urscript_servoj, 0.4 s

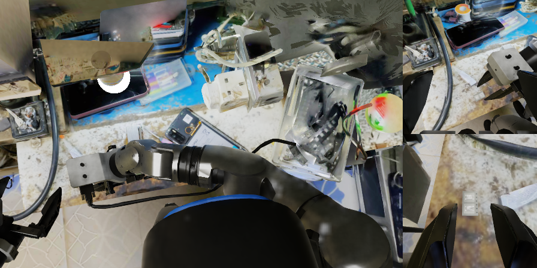R joints -65 19 65 46 23 24 26, 179 230 19, -8 75 -66, 99 11 0, 31. L joints 16 39 74 -50 -13 76 -81, 163 273 181, 76 -32 -56, -36 -93 4, 82. Camera 107 17 707, 18 -3 -98, -17 -98 0
servoj([-1.1332, 0.3323, 1.1412, 0.8101, 0.4063, 0.4149, 0.4532]) # right
rq_move(160) # right
servoj([0.2746, 0.6861, 1.2859, -0.8648, -0.2252, 1.3306, -1.4184]) # left
rq_move(0) # left

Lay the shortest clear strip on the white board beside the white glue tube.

servoj([-1.1224, 0.1112, 1.0688, 0.2506, 0.5020, 0.7720, 0.3791]) # right
rq_move(159) # right
